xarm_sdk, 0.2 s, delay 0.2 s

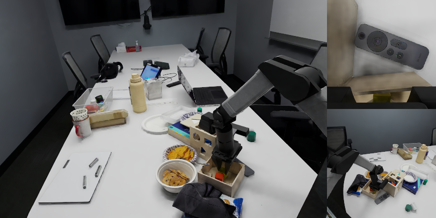R 419 -36 34, 2 -26 -97, -100 -5 -1, 26. Camera 82 549 618, 67 -61 -42, -70 -71 -8
arm.set_servo_cartesian([418.8, -35.6, 34.4, -179.6, -15.1, -87.5])
arm.set_gripper_position(303)

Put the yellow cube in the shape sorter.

arm.set_servo_cartesian([421.9, -36.9, 52.8, -178.1, -15.6, -87.9])
arm.set_gripper_position(185)
